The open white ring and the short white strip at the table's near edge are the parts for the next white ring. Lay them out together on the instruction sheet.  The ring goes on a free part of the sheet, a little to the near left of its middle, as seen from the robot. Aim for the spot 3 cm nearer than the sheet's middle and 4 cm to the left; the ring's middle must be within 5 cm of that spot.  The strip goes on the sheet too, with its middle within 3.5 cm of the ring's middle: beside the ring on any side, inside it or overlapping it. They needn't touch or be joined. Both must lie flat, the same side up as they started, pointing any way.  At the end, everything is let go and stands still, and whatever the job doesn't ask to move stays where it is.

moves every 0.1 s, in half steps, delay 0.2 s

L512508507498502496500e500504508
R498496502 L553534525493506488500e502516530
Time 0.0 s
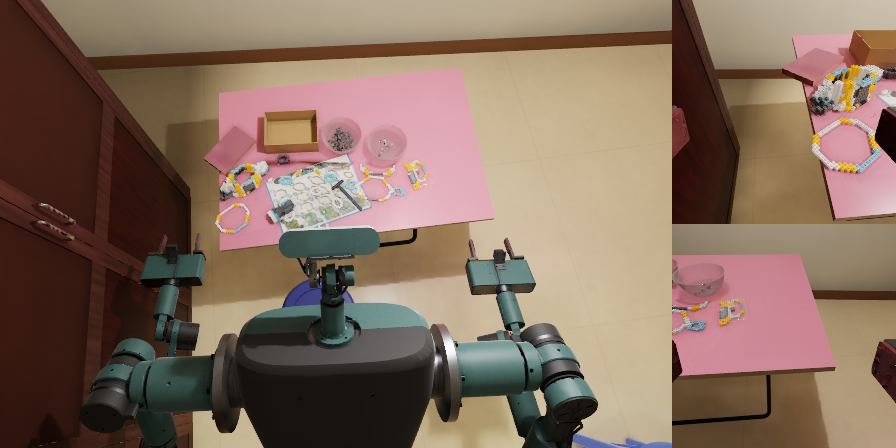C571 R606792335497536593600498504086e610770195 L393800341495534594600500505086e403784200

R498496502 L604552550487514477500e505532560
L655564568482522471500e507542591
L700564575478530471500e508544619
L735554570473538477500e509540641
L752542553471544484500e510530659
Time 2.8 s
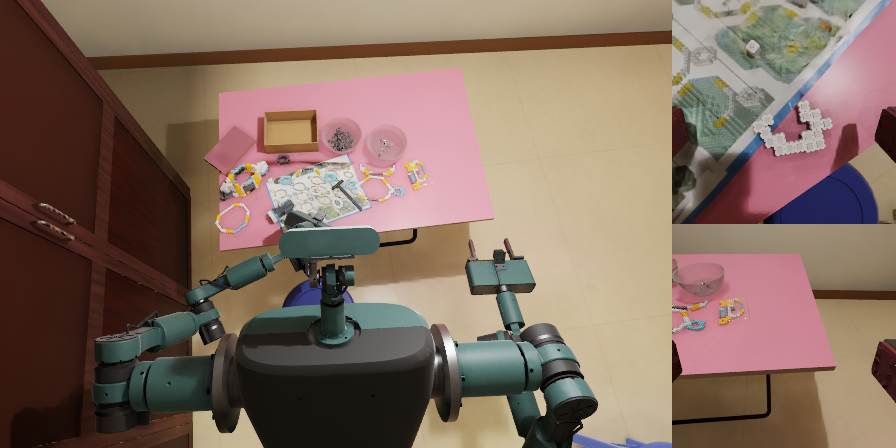C571 R606792335497536593600498504086e610770195 L491837363518590540590501457086e418781290

L506504498494498502500e516490507
hold
hold
hold
hold
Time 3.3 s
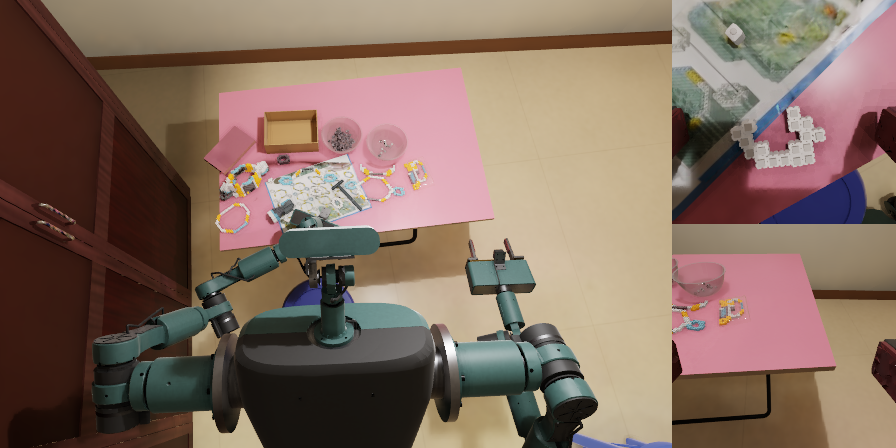C571 R606792335497536593600498504086e610770195 L493840363514593533592500461086e426777294

L498500502500498500471
L496502502502496500471
L496504502502498500484e517514475
L498506500e526514469
L502508496
L502506498
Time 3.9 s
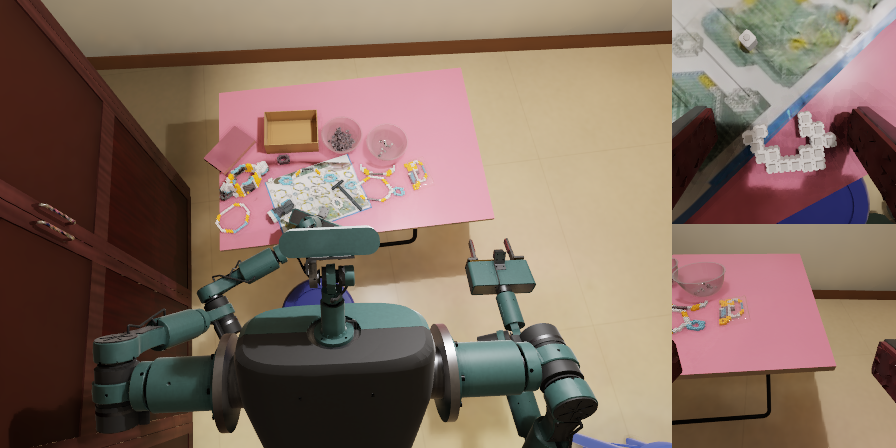C571 R606792335497536593600498504086e610770195 L492840364513593534593501462059e427778291

L500504500e521506479
L500504500e525506475
L502506498
L500506500
L500500500
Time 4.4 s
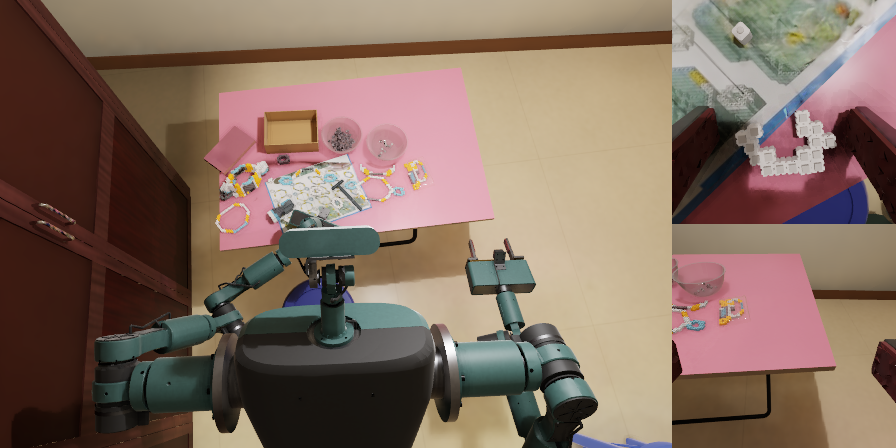C571 R606792335497536593600498504086e610770195 L492842364513593534593501462058e432780287

L500500500
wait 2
L500498500
L500496500
L500496500500500500460
L500498500500500500460e508502492
L500500500500500500460e508502492
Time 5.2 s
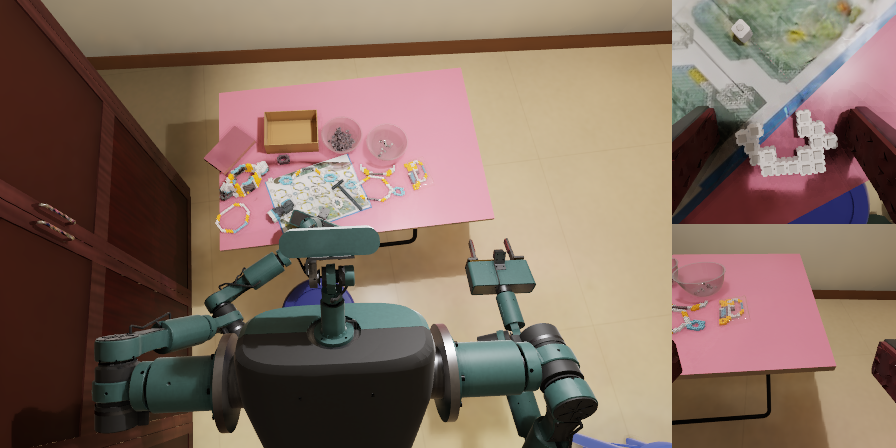C571 R606792335497536593600498504086e610770195 L492842364513593534593501462051e432780287

L502500500500500500460
L500498500500500500460
L500484500
L500470500
L500480500
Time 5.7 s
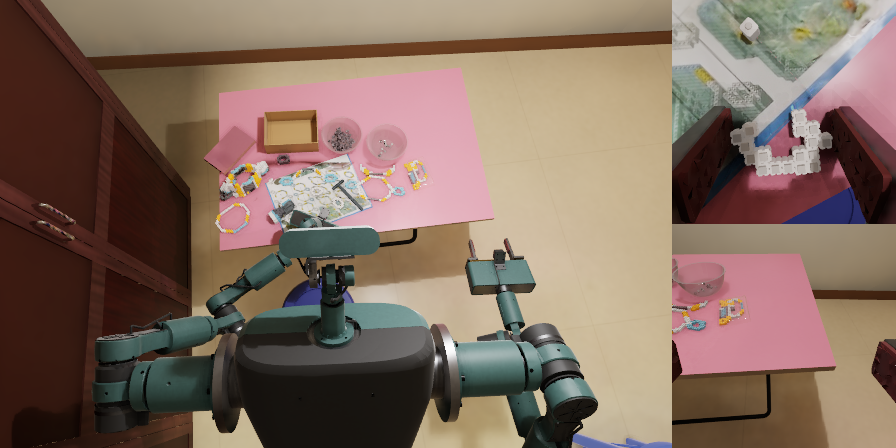C571 R606792335497536593600498504086e610770195 L492841364513593534593501462043e433780286

L500496500
hold
hold
L495498510500504500490
L489496521502510498490
L487494527502510498490
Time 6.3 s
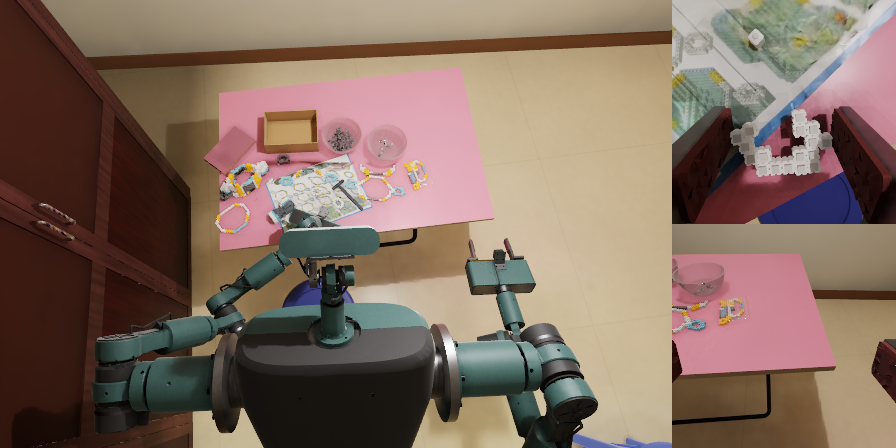C571 R606792335497536593600498504086e610770195 L492838364513593534592501462043e433780286

L487496521502508500490
L489496521502508500490e504496502
L487498523500508500490e506496502
L487498525500508498490
L489496523502508498490
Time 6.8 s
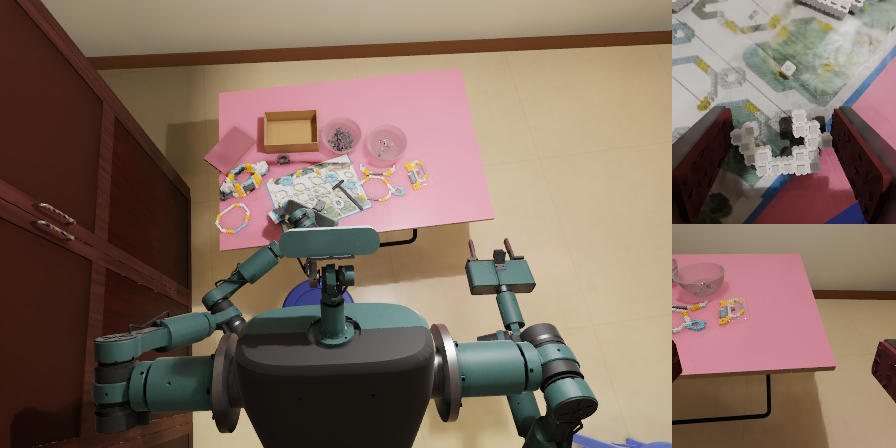C571 R606792335497536593600498504086e610770195 L489837369516593534589501455043e431779288

L491496522502510498490
L487498523502510500490
L487498527502508500490e506492506
L489498523502508498490e510494503
L491500520500508498490
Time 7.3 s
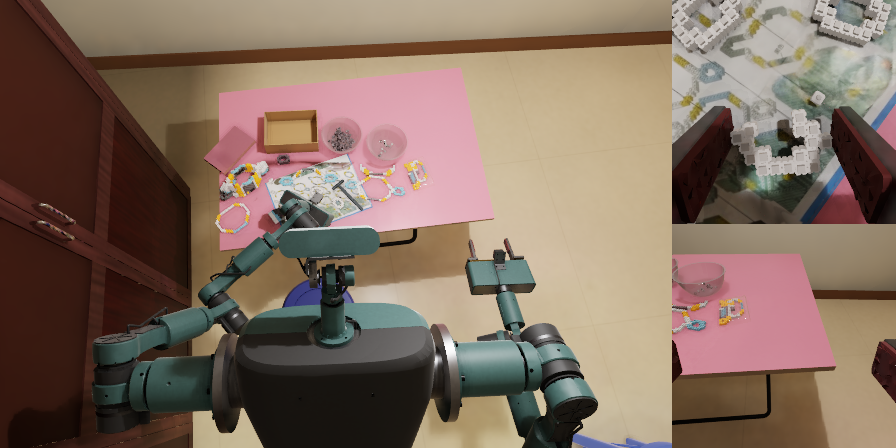C571 R606792335497536593600498504086e610770195 L486837376520592533584501446043e429777292

L489502523500510498490
L487502525502510498490
L487502521502508500490e504492508
L489506519e512490505
L491508518
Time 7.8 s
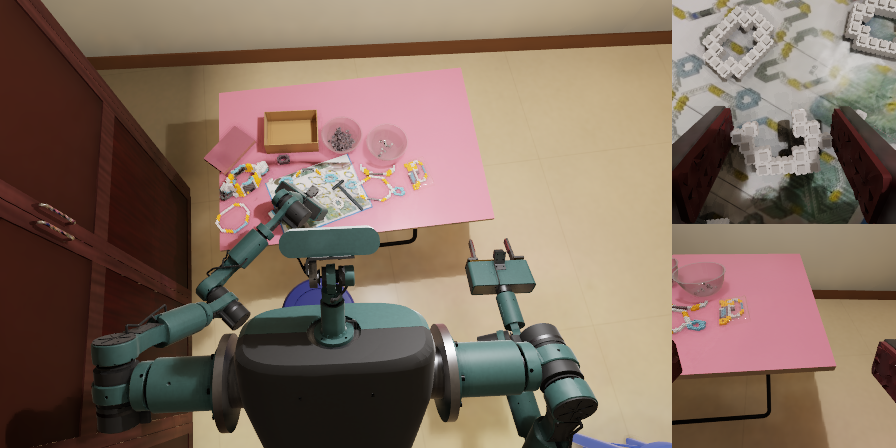C571 R606792335497536593600498504086e610770195 L482837381524592532579500439043e428774295

L495506514
L498506508
L496510506
L498510504
L500508502e514498495
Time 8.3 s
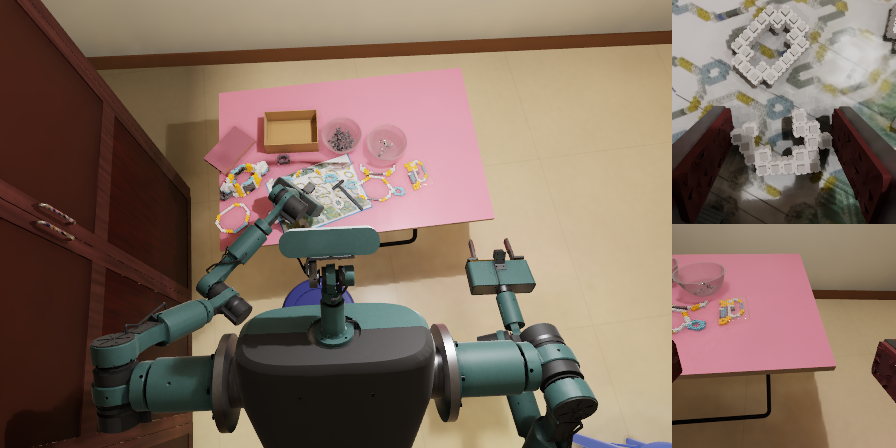C571 R606792335497536593600498504086e610770195 L480839385524592532579501438043e429772297

L500504502500500500514e514500493
L502500500500498500513
L500500500500500500509
hold
hold
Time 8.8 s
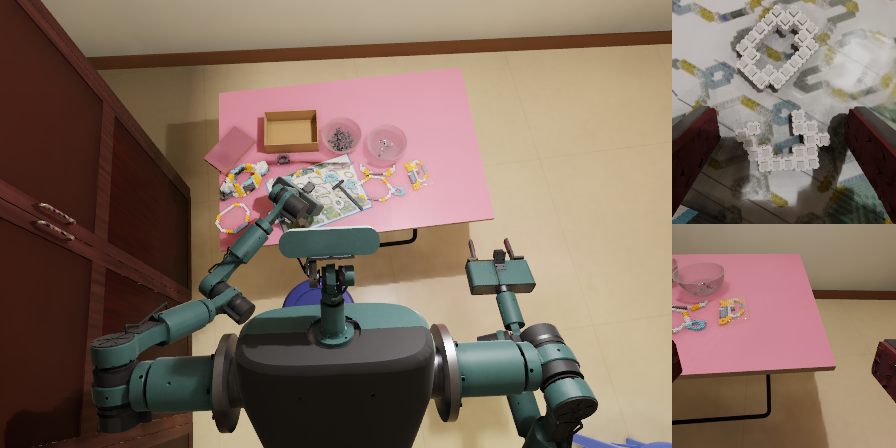C571 R606792335497536593600498504086e610770195 L480840386524591532579501439057e431772297

hold
L500472500
L500444500
L500462500
L500490500
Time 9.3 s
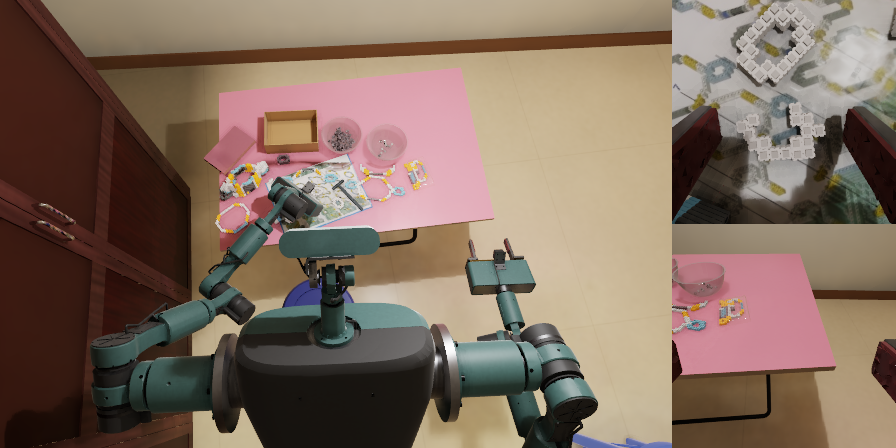C571 R606792335497536593600498504086e610770195 L480837385524592532579500439056e431772296

hold
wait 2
L525506485500510500500e508500496
L581518452498532500500e526496491
L639526415498554500500e547490488
L662522394500566498500e557486485
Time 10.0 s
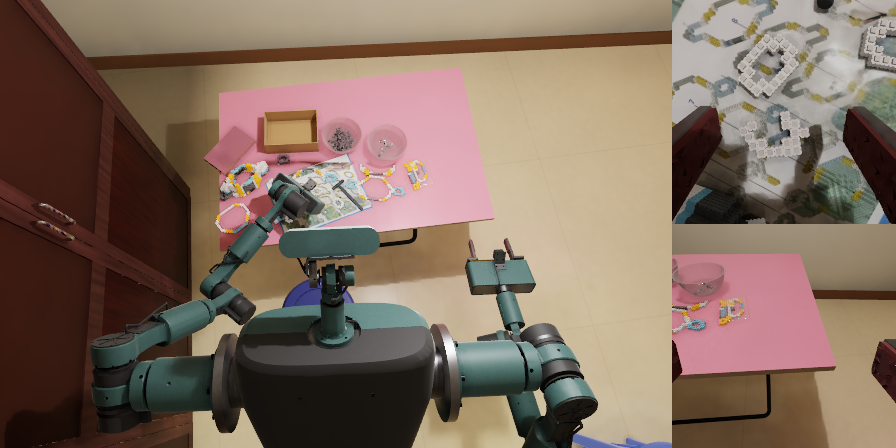C571 R606792335497536593600498504086e610770195 L484834383526592531574501433056e432772296

L646514396502560496500e553486485
L594506429500538496500e535490490
L538502470500516500500e516494497
L510498495
hold
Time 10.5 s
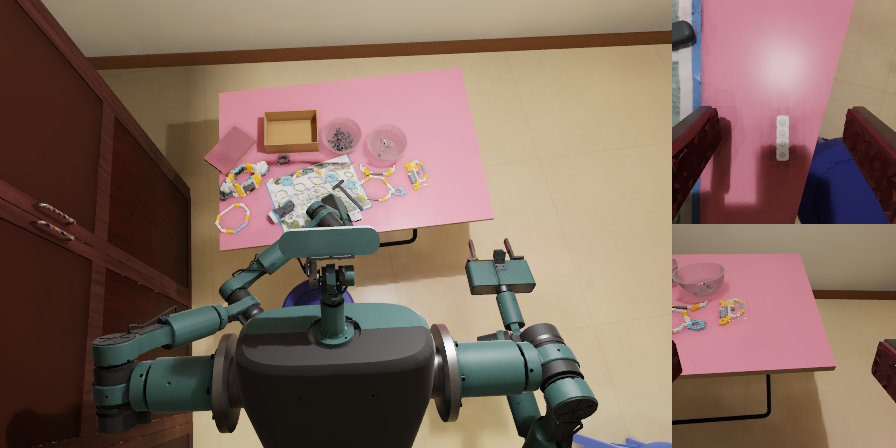C571 R606792335497536593600498504086e610770195 L517839361538591515537500407056e443769293

hold
hold
L498502500500498498462
L494504502500496498462
L492502504500496500477
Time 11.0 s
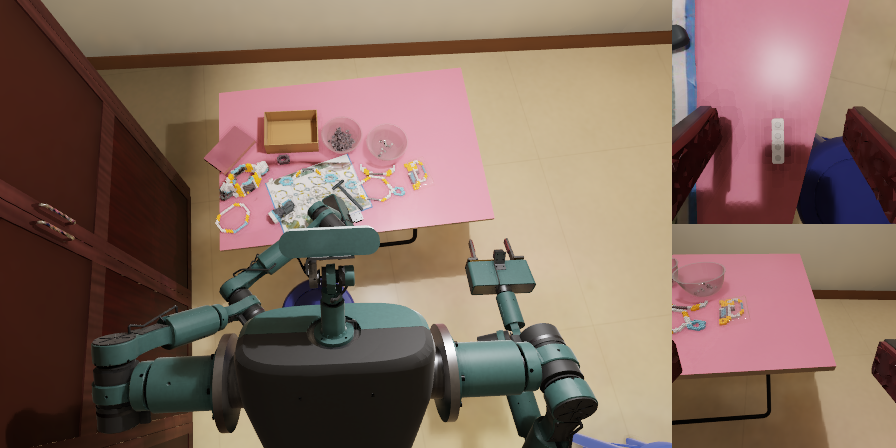C571 R606792335497536593600498504086e610770195 L517839361538591515537500407049e444769293

L494504500498498500494
L498504500
L498506500e513500489
L500506500e515500487
L502504498
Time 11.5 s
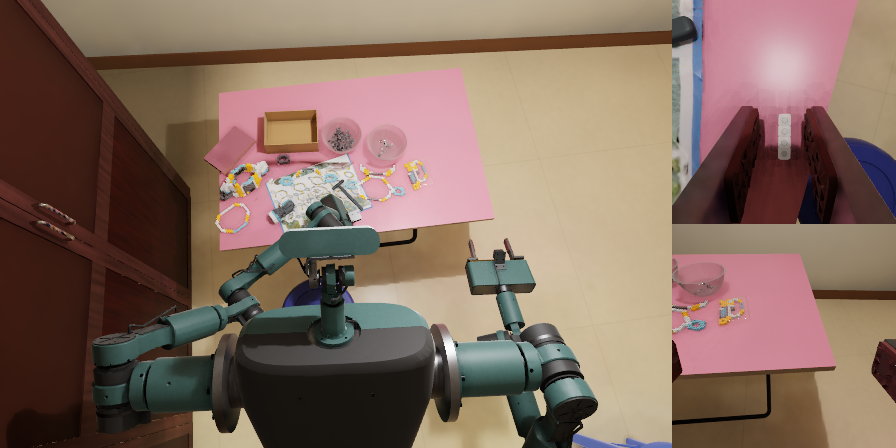C571 R606792335497536593600498504086e610770195 L515839362538591516539500408019e443770292

L500504500
L500506500
L502504500
L500504500
L500504500e511500491
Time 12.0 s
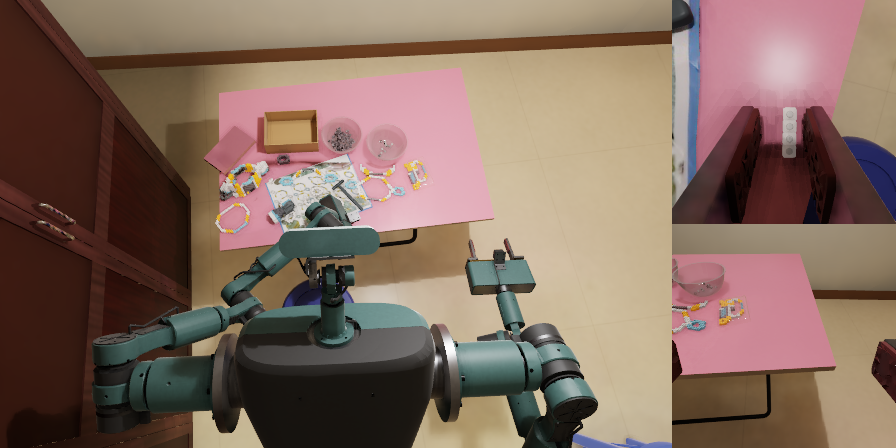C571 R606792335497536593600498504086e610770195 L515841362538591516539500408019e445769291

L500504500e513500489
L502504498
L500506498
L500500500
hold
